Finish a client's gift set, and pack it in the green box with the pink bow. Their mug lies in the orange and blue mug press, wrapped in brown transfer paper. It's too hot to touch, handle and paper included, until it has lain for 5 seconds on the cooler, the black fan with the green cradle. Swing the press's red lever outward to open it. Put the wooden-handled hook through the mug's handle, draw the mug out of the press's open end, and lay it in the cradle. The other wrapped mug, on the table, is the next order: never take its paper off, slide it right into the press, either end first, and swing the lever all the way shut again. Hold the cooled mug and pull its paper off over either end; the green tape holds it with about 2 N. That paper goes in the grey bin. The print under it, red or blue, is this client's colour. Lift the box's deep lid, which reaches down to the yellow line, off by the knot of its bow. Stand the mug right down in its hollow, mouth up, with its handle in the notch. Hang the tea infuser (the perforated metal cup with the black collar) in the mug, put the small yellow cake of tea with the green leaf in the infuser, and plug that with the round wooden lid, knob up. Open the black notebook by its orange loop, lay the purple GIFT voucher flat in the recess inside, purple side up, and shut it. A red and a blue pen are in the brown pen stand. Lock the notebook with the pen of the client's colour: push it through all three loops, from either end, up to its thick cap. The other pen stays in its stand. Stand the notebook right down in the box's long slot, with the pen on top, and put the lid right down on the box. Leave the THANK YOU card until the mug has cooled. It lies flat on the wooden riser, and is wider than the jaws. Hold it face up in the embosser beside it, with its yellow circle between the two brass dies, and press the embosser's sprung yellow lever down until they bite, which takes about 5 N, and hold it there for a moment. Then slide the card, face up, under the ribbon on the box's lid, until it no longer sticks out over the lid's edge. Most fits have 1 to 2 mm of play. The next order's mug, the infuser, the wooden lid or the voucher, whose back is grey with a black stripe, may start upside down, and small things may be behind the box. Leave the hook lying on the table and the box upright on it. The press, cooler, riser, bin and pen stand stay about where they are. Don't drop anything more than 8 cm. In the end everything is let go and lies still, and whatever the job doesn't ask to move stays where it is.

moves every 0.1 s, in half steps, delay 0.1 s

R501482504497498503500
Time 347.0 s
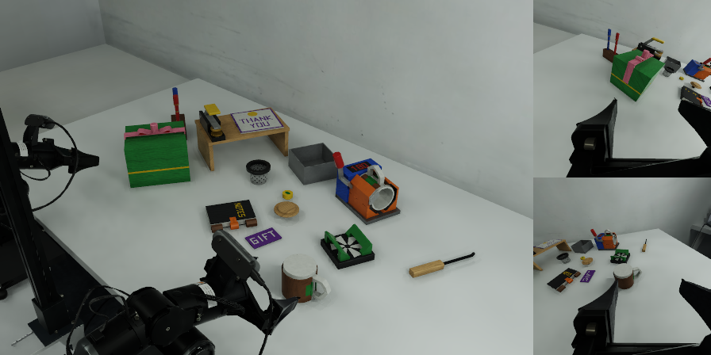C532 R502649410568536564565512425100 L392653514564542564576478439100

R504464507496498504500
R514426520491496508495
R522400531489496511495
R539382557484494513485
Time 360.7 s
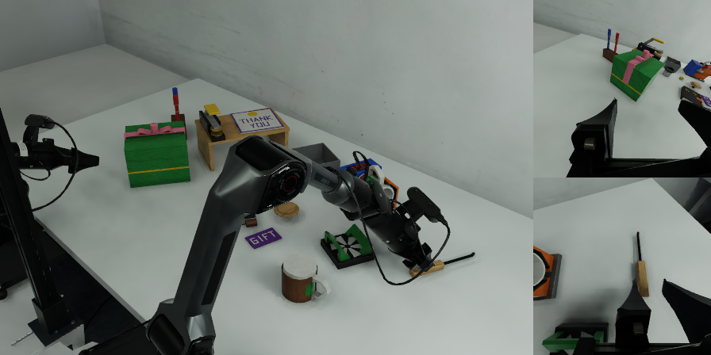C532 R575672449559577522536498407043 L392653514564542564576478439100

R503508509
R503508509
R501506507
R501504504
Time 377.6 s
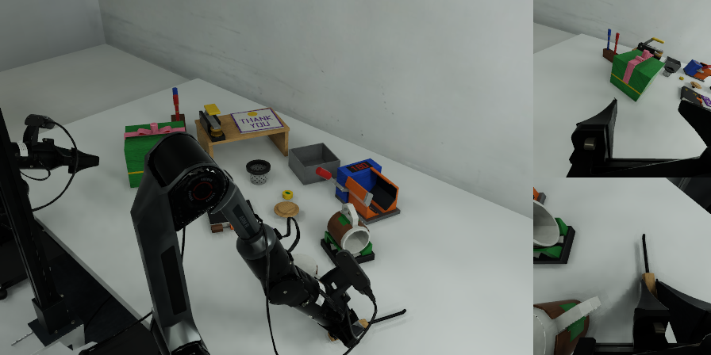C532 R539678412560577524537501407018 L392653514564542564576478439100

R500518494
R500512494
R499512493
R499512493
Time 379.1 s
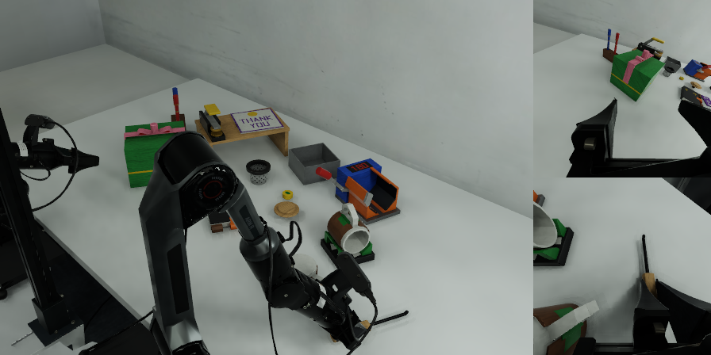C532 R540679412561575524536501407019 L392653514564542564576478438100

R493508496499500504515 L514472503497514531490
L523464506492520541490
R489488494 L539456517492532549481
R479476490 L546458525491536551485
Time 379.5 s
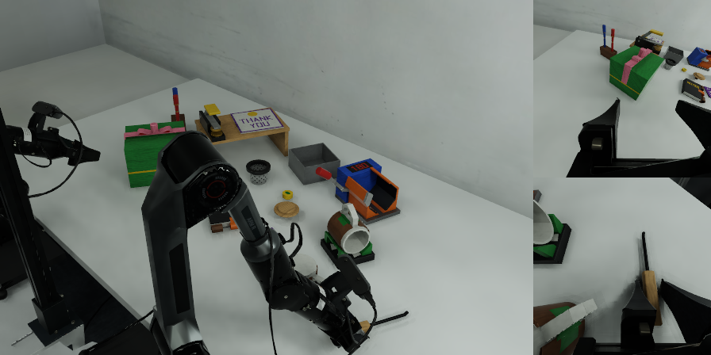C532 R539680411560576524536501407035 L394648514560554558574489434087

R482476493 L541470522494532537493
R483464494 L555474533490540530487
R484452496503500492500 L572476548486548528487
R482444498504498490500 L587478575487558524480
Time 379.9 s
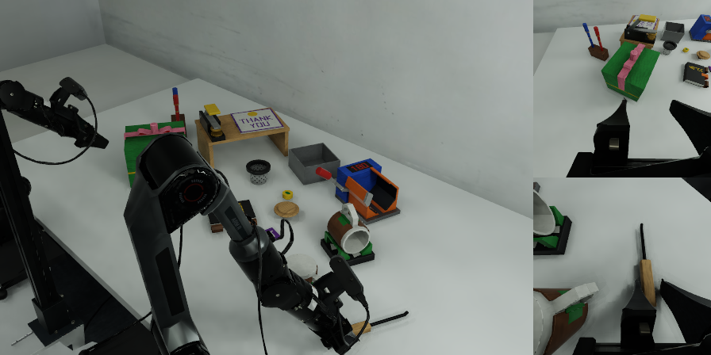C532 R534679409557579522535501406035 L401642520555570545561502421068

R482444501504496493500 L594484590490560515486
R488432520509490492500 L585498590491556506491
R495422538513484490500 L575506586496550499500
R505392557517480483506 L556514563496536496500
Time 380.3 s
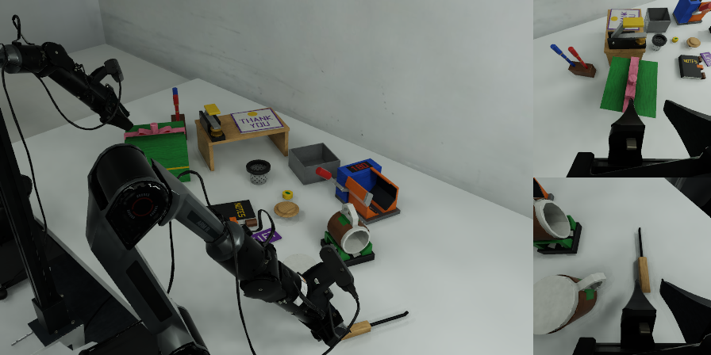C532 R530672409557578526537504407035 L415641536558578523534503406050

R513366568519476479506 L543514542497526494500
R511342560516476476507 L525510517496514496500
R504332547512478475505 L514504503496506496500
R490328518506484472507 L509500494496504496500
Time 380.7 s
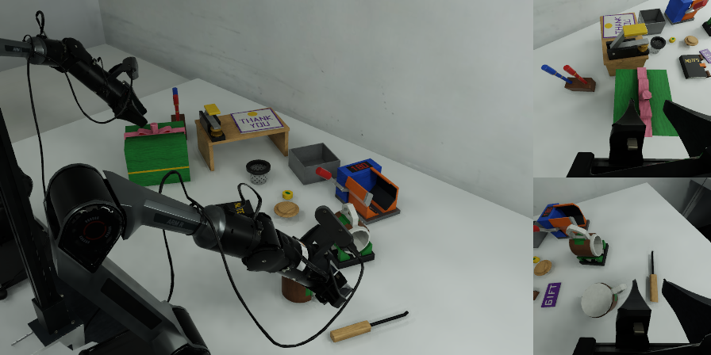C532 R530653418558571539548509413043 L421643544561578516522503403049

R480328500503488472505 L506498494
R472346483502494473500 L506500494
R469362474502498476500 L506500494
R472392474502500479500 L504500496
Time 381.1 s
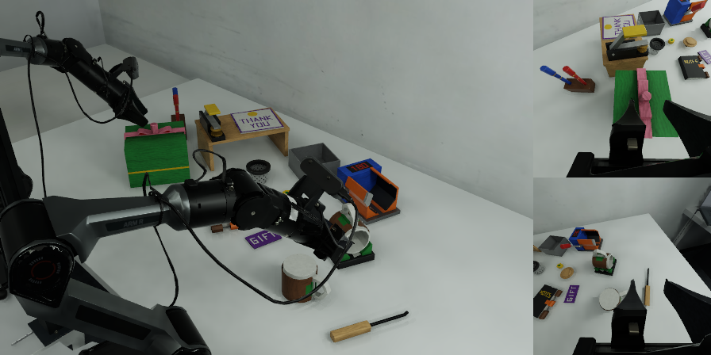C532 R527630417563564543554503416048 L422643544562577515522501402049

R476412479504500482500 L503500497
R486440489504500484500
R493456496504500487500
R500464500504500487500
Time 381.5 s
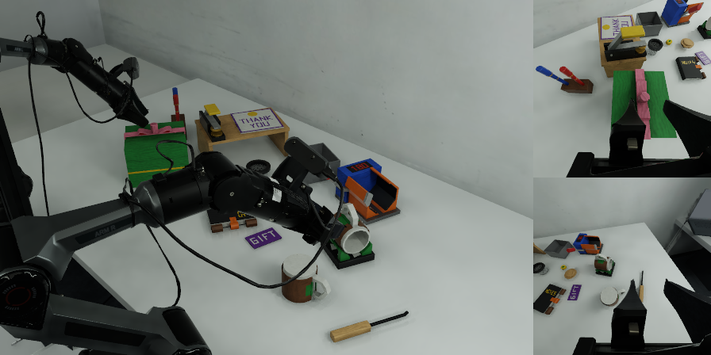C532 R523621414566561543554500416048 L422643543563577514521500402049

R501464501506498489500
R503464503506498489500
R501464504506498489500
R500472503506498492500
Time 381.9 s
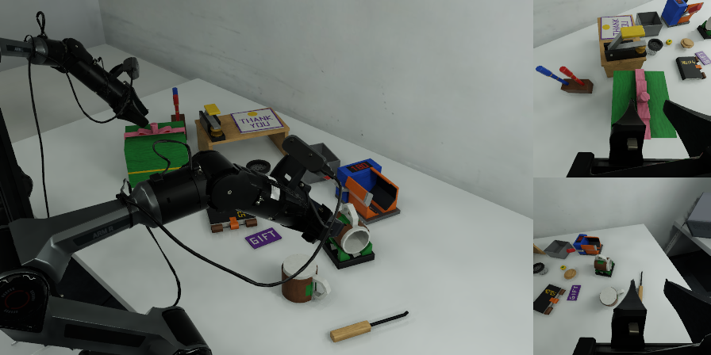C532 R523620414567561543554499416048 L422643543563577514521500402049

R501482501503500494500
R501488501
R500492503
hold
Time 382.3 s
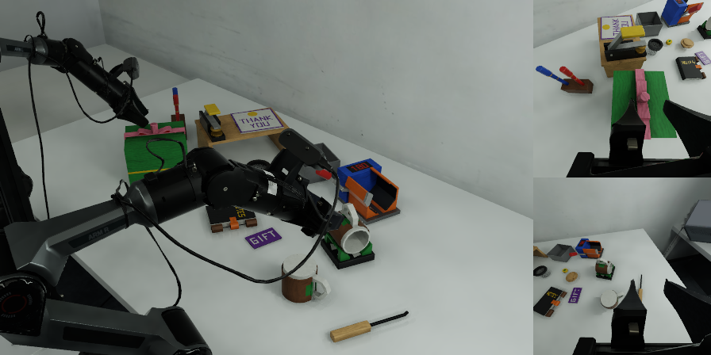C532 R523617414569558544554499416048 L422643543563577514521500402049

hold
hold
hold
L507508501
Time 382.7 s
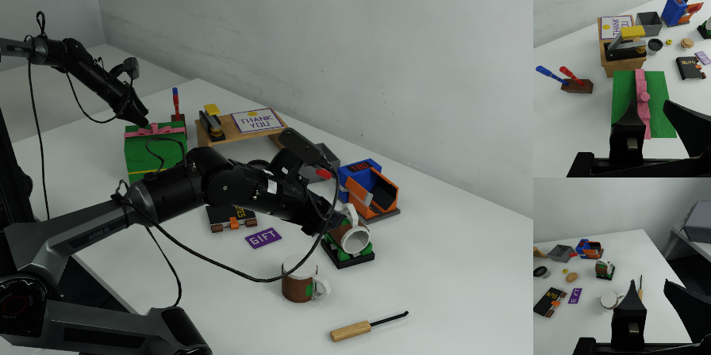C532 R523617414569557544554499416048 L422643543563577514521500402049

L513518502
L521526504
L525532503
L523532506
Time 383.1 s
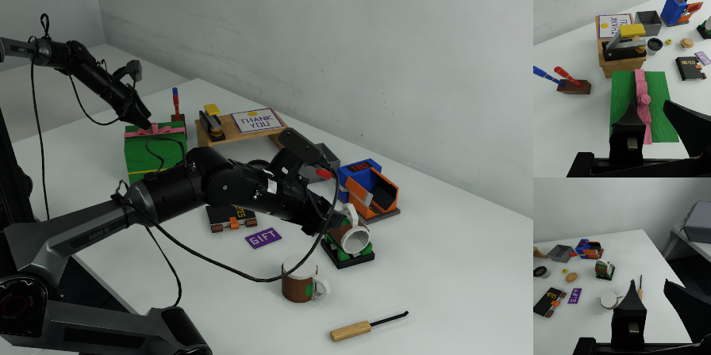C532 R523617414569557544554499416048 L424646544563577512520499402049

L520528506
L511518503
L504512501
L501508501501498501460
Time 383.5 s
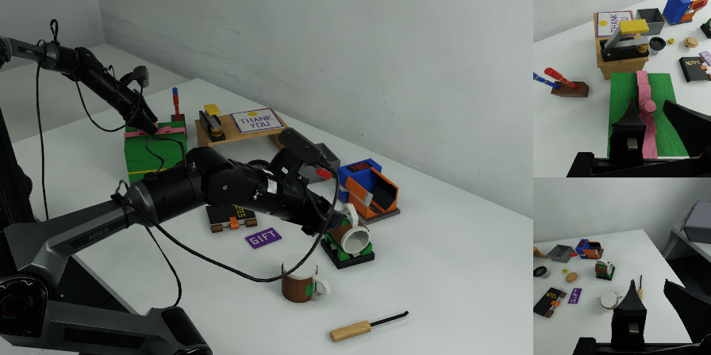C532 R523617414569557544554499416048 L427649544563577512520499402049

L500506500500498503460
L500506500500498503466
L500504500501498501483
L500504500501498501483
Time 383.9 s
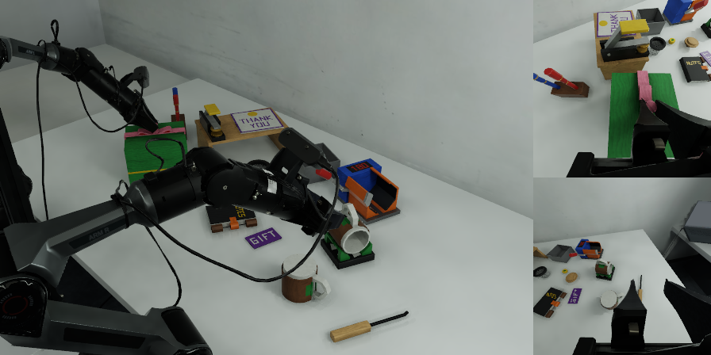C532 R523617414569557544554499416048 L427649544563577513521499402018

L499504499500498503483
L499504499
L499504499
L499504499
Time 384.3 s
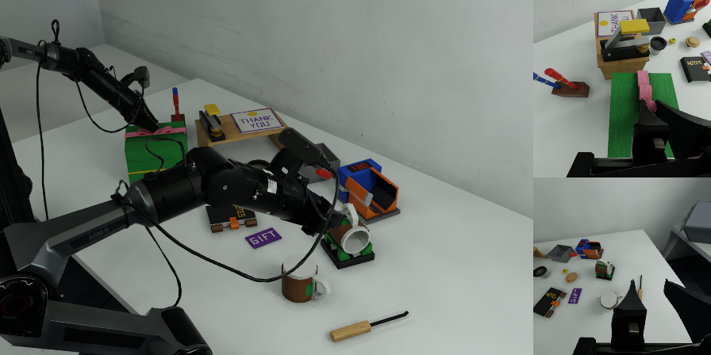C532 R523617414569557544554499416048 L427649544563577513521500402018

L499504499
L499504499
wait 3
L500484500
L500466500
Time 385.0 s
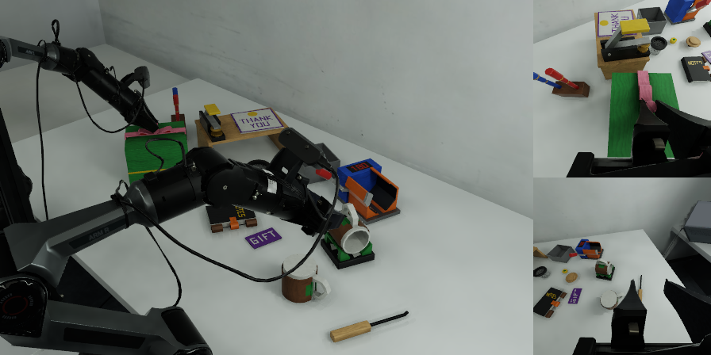C532 R523617414569557544554499416048 L427649544562577514521500402018

L497448503
L496432507
L487430524503494497490
L478434541504486496490
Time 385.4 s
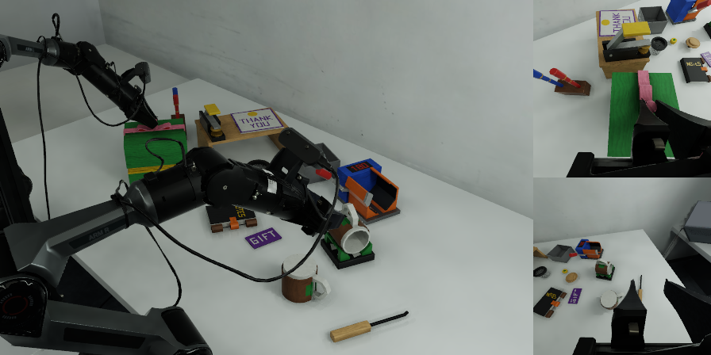C532 R523617414569557544554499416048 L427646545560579513523498403018

L457450573506474494490
L439462598506464494490
L418478614506456494490
L405492623507452496490
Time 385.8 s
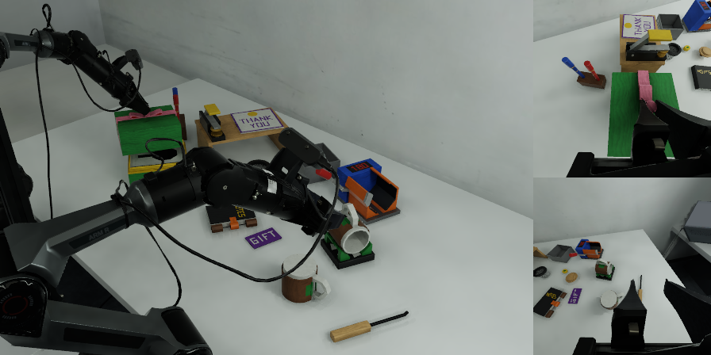C532 R523617414569557544554499416048 L419642555558579522538498408018

L392500625509450497490
L387502622509448497490
L386506609509452497490
L386510598509454497490
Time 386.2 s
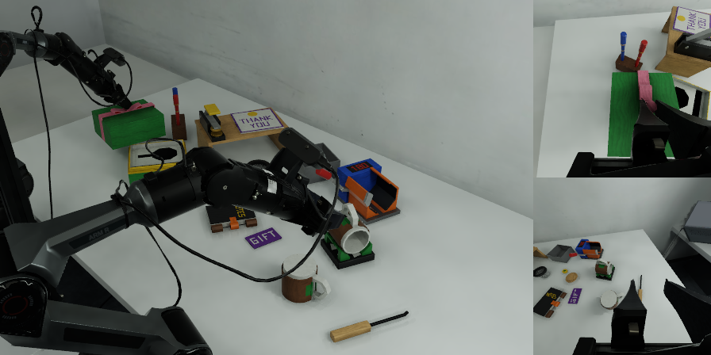C532 R523617414569557544554499416048 L401647573548580536563498422018

L407514577510464496490
L427516560510472496490
L457522539509484497490
L479526524507492499490
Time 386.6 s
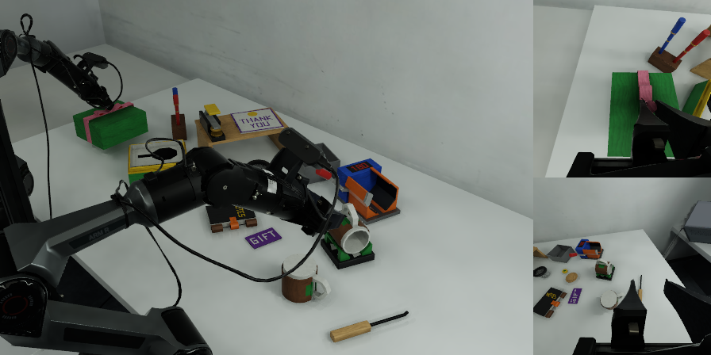C532 R523617414569557544554499416048 L386654584539579546578498437018

L491524517507498499490
L496520516509500497490
L498510516509500497490
L498508513506500497490
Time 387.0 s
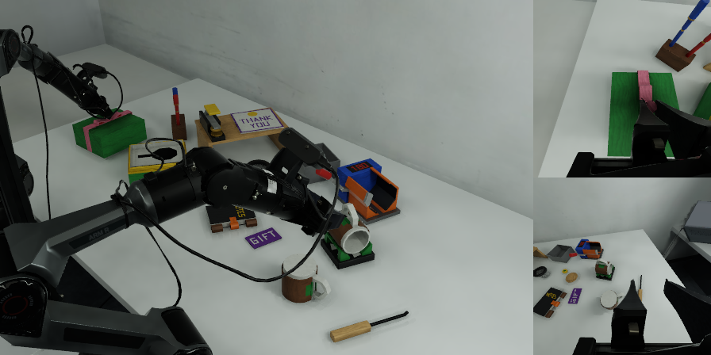C532 R523617414569557544554499416048 L385660585538579548579499438018

L498504510
L499502507
L497502506
L497502506
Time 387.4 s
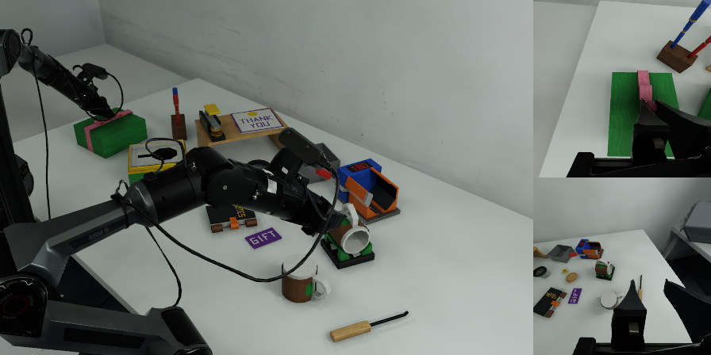C532 R523617414569557544554499416048 L385661586539578550579500439018

L497502506
L497502506
L499502504
L497502503
hold
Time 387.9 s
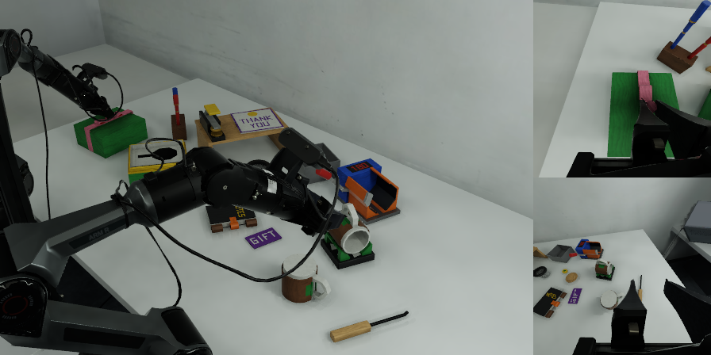C532 R523617414569557544554499416048 L385661586539577550579500439018

hold
R510506510500502506500 L499502501500500500522
R518512519500504511500 L499502501500500500522
R532528541497508520506 L499500501500500500517
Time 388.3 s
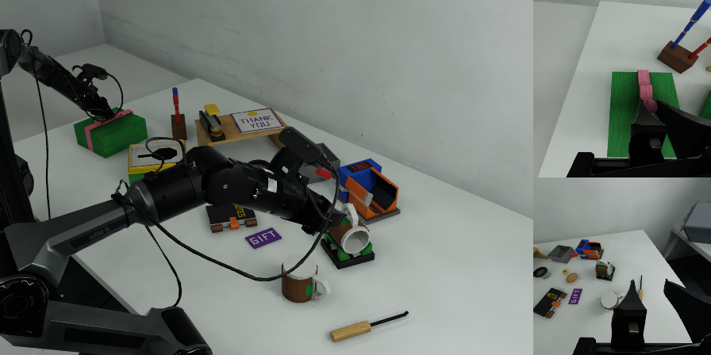C532 R523616415569558544554500416048 L385662586539578549579499439029

R545544560494510528506 L501486501
R551562587491516531511 L497470491
R553574605488518531508 L492458483
R542582618488520525510 L486446472
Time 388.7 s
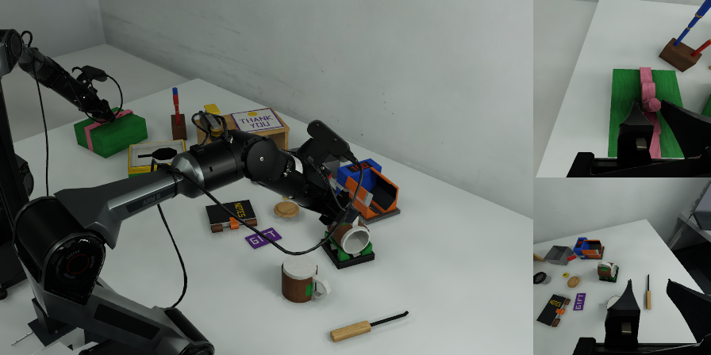C532 R531622426562568539549505413059 L384662586539578550579499439039

R533586619487520518507 L486442460
R518588619489518511509 L506438446500504500500
R509588617490518507507 L523436438500504503500
R500580600491514503500 L543428418503502503500
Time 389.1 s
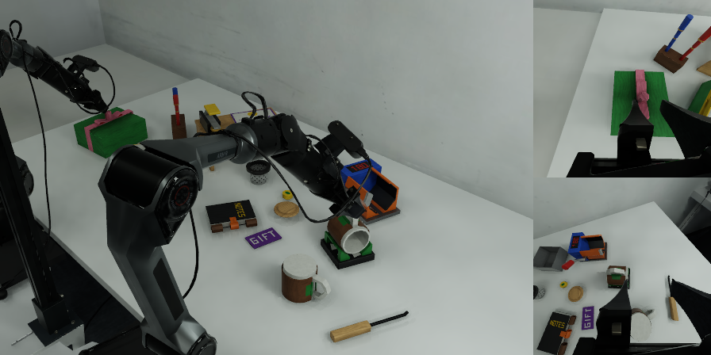C532 R536636448558576530541504409070 L382652581538577551580501440039

R496572585492512500500 L558420404503500503500
R501558555494510500500 L558412390508496500507
R505548534496508499500 L552410385513494499507
R506532511496506499500 L534410383518488493507
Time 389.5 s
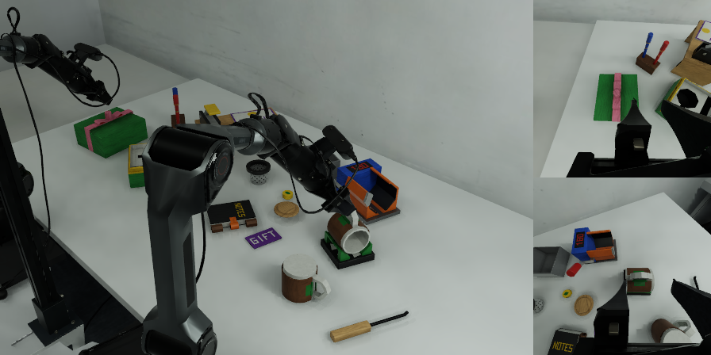C532 R535647463559576526537503407072 L391639565538575554580503439043

R504518501 L520408383521486488500
R501510499 L501418398521484485500
R501508499 L490428412521484482500
R501510496 L485450436517486483500
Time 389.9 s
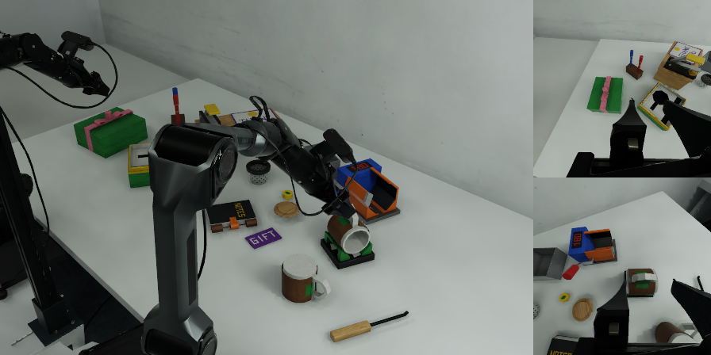C532 R536648464560576525535502406072 L395624547538566565584505445048

R501510496 L484464455513488485500
R501508496 L489478474509494492500
R501506496 L493488487504496496500
R501504496 L497494494
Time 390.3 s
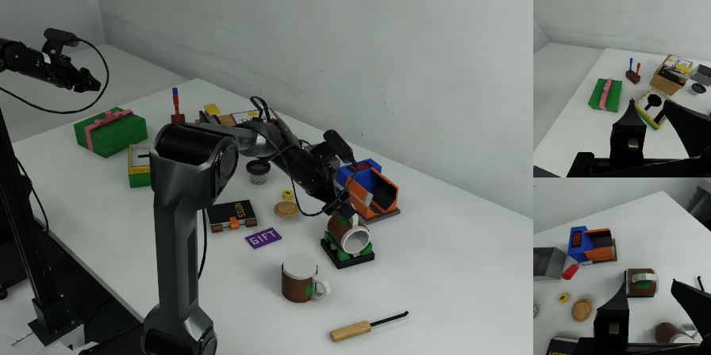C532 R536649464560576524535502406072 L393618540539558571587502451048

R500502497 L497496497
L497496497
L497496497
L499496499
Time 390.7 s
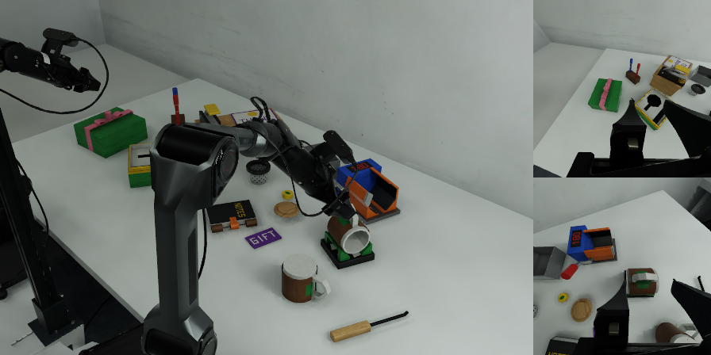C532 R536649464560576524535501406072 L393618540539558572587502451048

hold
hold
hold
R513516502
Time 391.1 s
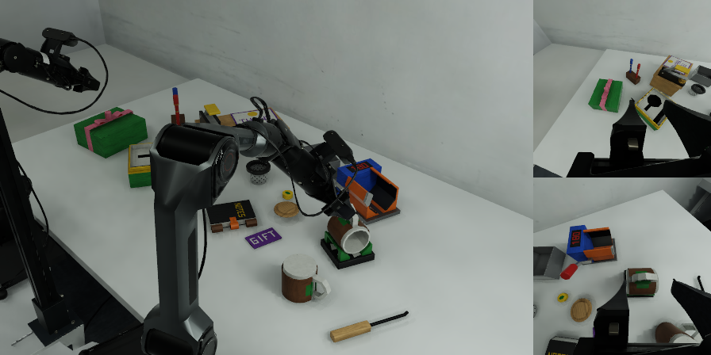C532 R536649464560576524535501406072 L393618540539558572587502451048

R525530506499498499500
R531538509
R534536512
R523522509
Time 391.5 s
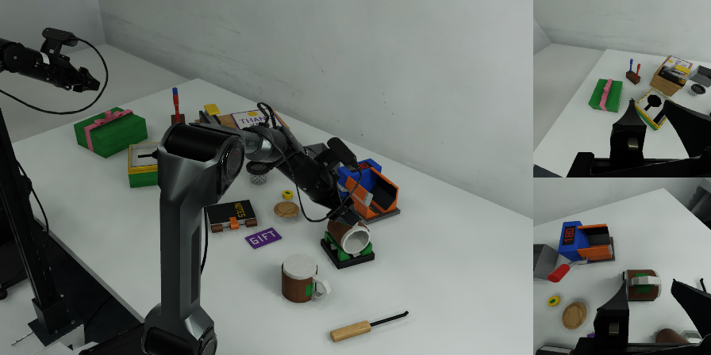C532 R539654465561577522536498407072 L393618540539558572587502451048

R513508507
R506498506506500500460
R504496504506500500460
R504496504503500500460
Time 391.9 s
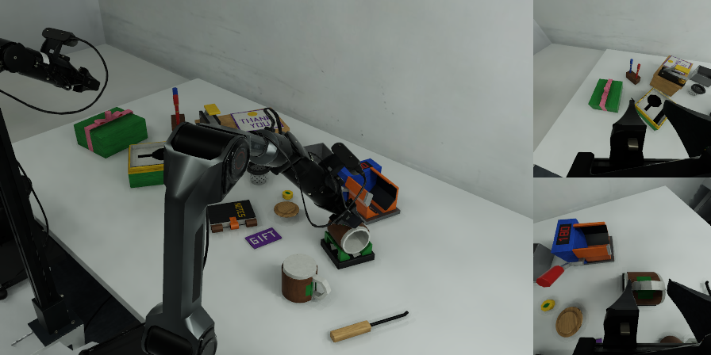C532 R540657465560577522536499407053 L393618540539558572587502451048

R503498503503500500460
R503498503503500500460
R503498503503500500460
R503498503
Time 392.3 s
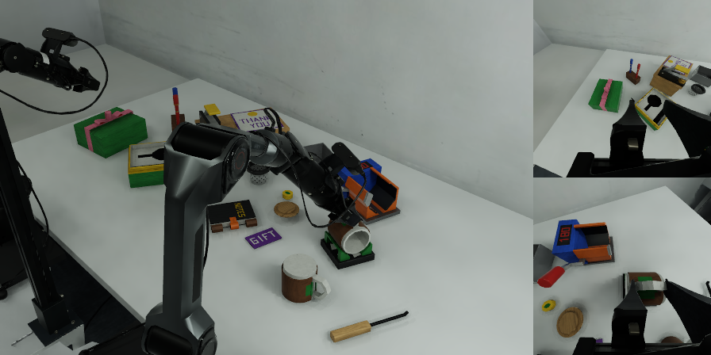C532 R540657465560576522536499407048 L393618540539558572587502451048

R503498503
R503498503
hold
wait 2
R500482500 L510504502500500494500
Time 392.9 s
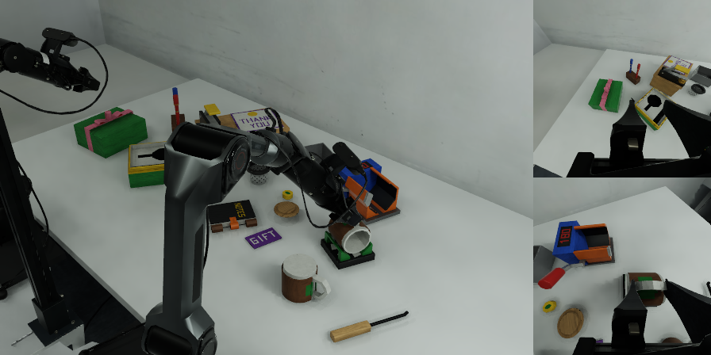C532 R541656465560576523536500407048 L393618540539558572587502451048

R499464501 L518506504502500490500
R497448500 L541512505503500477508
R493436496499500501490 L561514505505500468508
R472446491498502510490 L589516488501508455515
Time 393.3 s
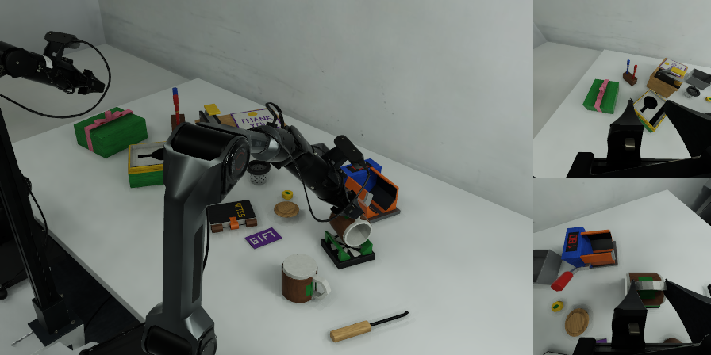C532 R541652467560576525537502407048 L397619539543555572587496451054

R451462490498504521490 L608516473498516446512
R412486496500504537490 L621522443488528442515
R380500503499500548490 L624524418481538440510
R350506512502494559490 L613526392474546447512
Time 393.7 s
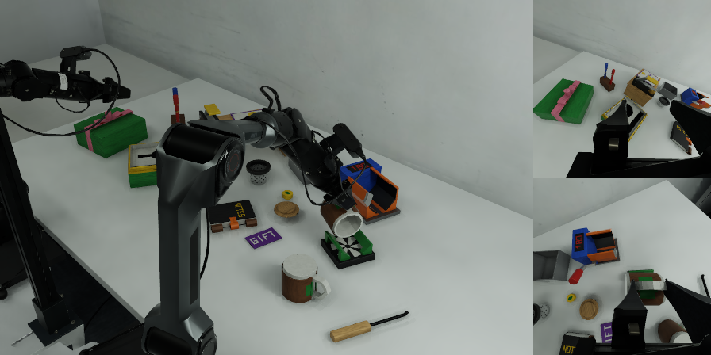C532 R535647467551582524533507406048 L413623533564541565577470443074

R332506516502490565490 L600528377467548454508
R322500518503486567490 L579530364458550463511
R319494518506482567490 L564532356452552468508
R317484516508478565490 L543536352451554478506
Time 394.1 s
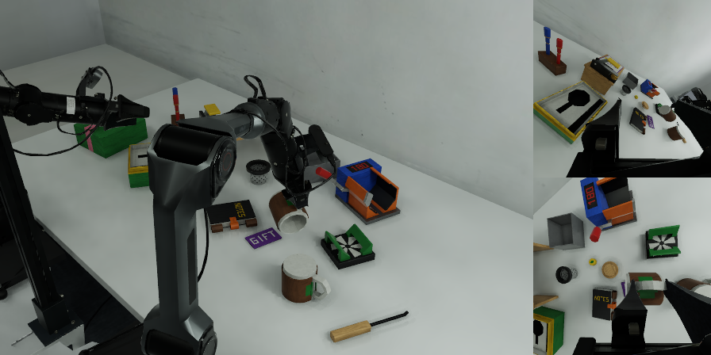C532 R511649470520594528531521407048 L429628512587532537549442435088

R317476516509474564490 L530540348451556484500
R317466513512472564490 L516538362456550492500
R317458511512470564490 L506532383462542498500
R332456505513472560490 L505524419472530500500
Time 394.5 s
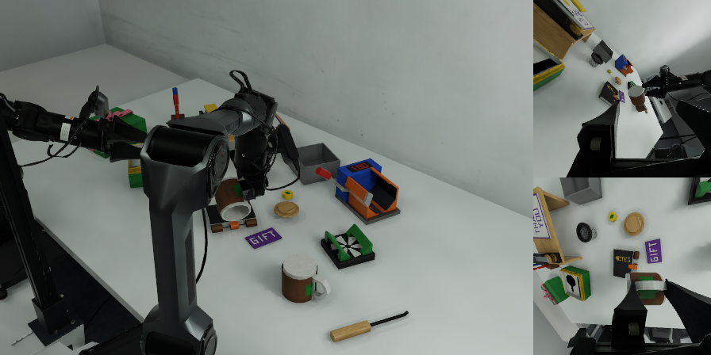C532 R485646475485592535530538412048 L433633490596529503525423441092

R344458498512472555490 L508520442482522501500
R378466493509478544490 L507512468490512501500
R401470490509480535490 L504508484494506500500
R435480488505486523490 L503504494
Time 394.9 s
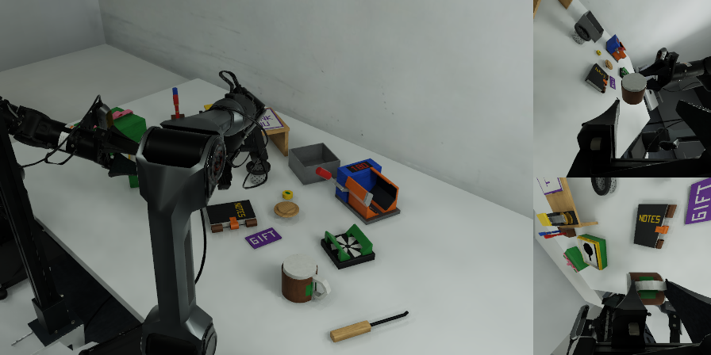C532 R465641477458582539526552419048 L434636481595529489519418447092

R455486485503488514490 L501504496
R469490485500490508490 L501504499
R472490486500492506490 L501504499
R473490484500492506490 L501504499
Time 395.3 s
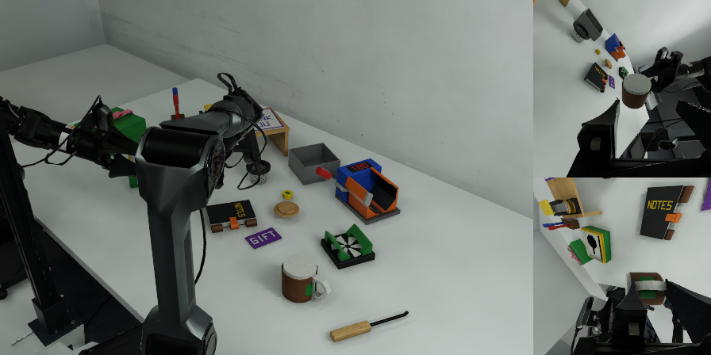C532 R461640478453579540525555420048 L434636480595528488518417447092

R473490484499492507490
R479494487499492504490
R485496490499494504490
R492498494
